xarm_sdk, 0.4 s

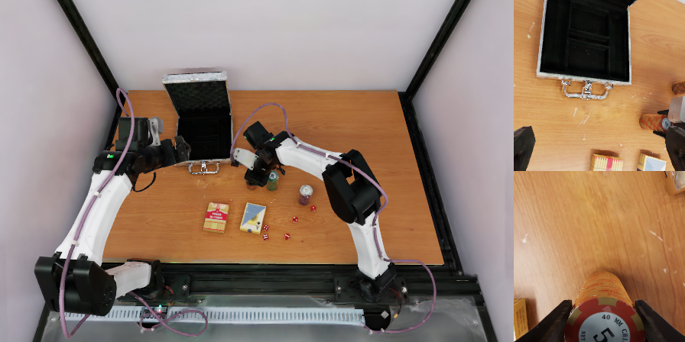R 341 32 53, 10 36 -93, 96 -30 -1, 39. L 324 248 222, 62 -24 -75, 9 -92 37, 89. Camera -172 -6 965, 51 2 -86, 1 -100 -2
right.set_servo_cartesian([341.0, 31.9, 53.4, -179.6, -21.7, 72.7])
right.set_gripper_position(375)
left.set_servo_cartesian([324.2, 248.3, 222.3, 153.4, -33.5, 20.8])
left.set_gripper_position(850)

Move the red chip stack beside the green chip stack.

right.set_servo_cartesian([340.9, 33.6, 53.2, -179.5, -22.1, 72.7])
right.set_gripper_position(301)
left.set_servo_cartesian([324.3, 248.3, 222.4, 153.4, -33.5, 20.8])
